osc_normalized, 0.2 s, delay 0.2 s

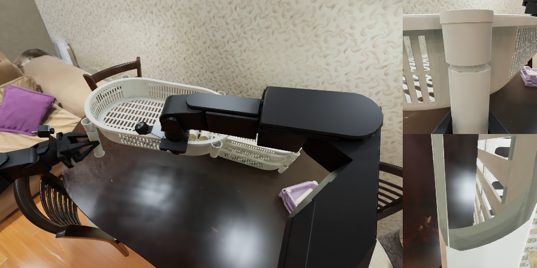R 454 -91 331, 14 -7 -99, 96 -25 15, 12. L 532 162 297, 33 -93 14, -94 -34 0, 26. Camera 103 -52 776, 67 -20 -71, -15 -98 14

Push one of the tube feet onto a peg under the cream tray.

[0.000, -0.006, -0.002, -0.007, 0.010, 0.003, 1.00, 0.004, 0.000, 0.013, 0.005, 0.012, 0.004, 1.00]
